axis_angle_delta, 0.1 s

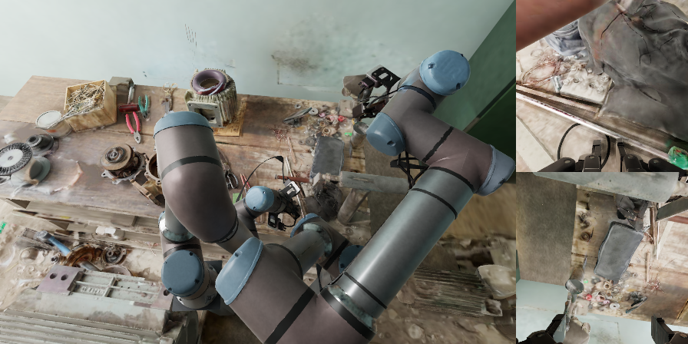R 367 -308 424, 48 -2 -87, 0 100 -2, 87. L 280 -114 17, 28 -47 -84, -86 -51 -1, 18. Camera -160 26 1009, 52 0 -85, -3 -100 -2

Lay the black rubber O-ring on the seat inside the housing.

left position: 0.0 -0.1 0.0; rotation: -0.49 0.60 -0.64 0.1; gripper: 1.7
